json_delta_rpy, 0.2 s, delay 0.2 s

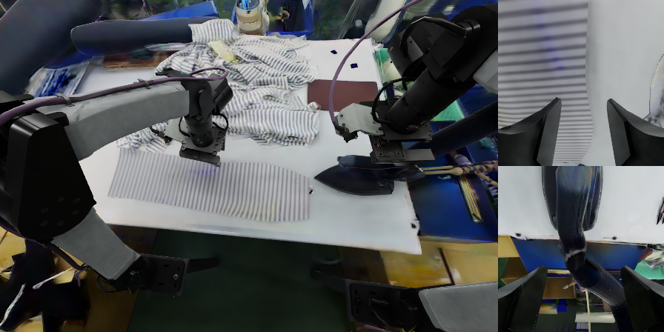R 322 -261 168, 2 0 -100, 99 11 2, 83. L 324 158 52, 1 17 -98, 100 -8 -1, 51. Camera 72 2 566, 40 11 -91, 11 -99 -7

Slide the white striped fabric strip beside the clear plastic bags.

{"right": {"position": {"x": 0.3, "y": 0.5, "z": 0.3}, "grip": 0.94}, "left": {"position": {"x": -1.7, "y": -0.1, "z": -0.8}, "rotation": {"roll": 0.1, "pitch": 0.3, "yaw": 0.1}}}
